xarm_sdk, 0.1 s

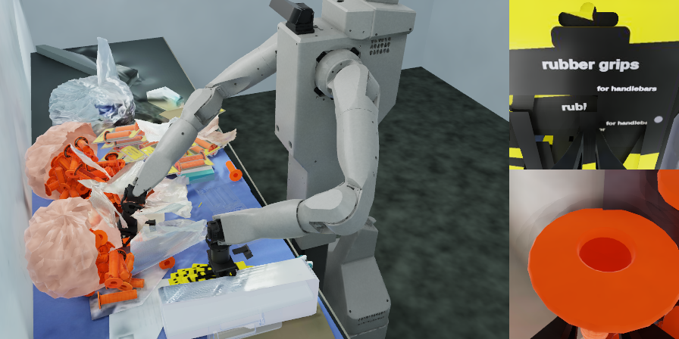R 745 -37 29, 33 3 -94, 14 99 8, 30. L 464 285 60, 1 0 -100, -3 100 0, 10. Base. Head 0 66. Camera 759 1454 1316, -27 -78 -56, -94 33 0
right.set_servo_cartesian([745.4, -36.7, 29.1, 175.2, 18.6, 170.5])
right.set_gripper_position(281)
left.set_servo_cartesian([463.6, 284.7, 60.0, 179.7, 0.3, -178.2])
left.set_gripper_position(95)
base.move(0.0, 0.0, 0.0)
head.move(0.0, 66.0)

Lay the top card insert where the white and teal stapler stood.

right.set_servo_cartesian([740.5, -36.2, 35.1, 175.8, 18.4, 170.9])
right.set_gripper_position(168)
left.set_servo_cartesian([463.7, 285.0, 61.6, 179.7, 0.3, -178.2])
left.set_gripper_position(44)
